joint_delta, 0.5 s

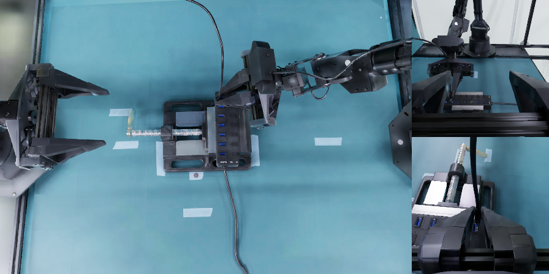R joints -20 12 42 -47 -31 27, 89 -13 98, -7 87 -49, 99 10 3, 7. L joints 0 -53 69 0 -14 -1, -2 177 296, 0 -100 -4, -100 0 2, 70. Camera -149 -3 799, 22 4 -98, -1 -100 -4

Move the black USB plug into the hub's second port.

R667493562875459281493
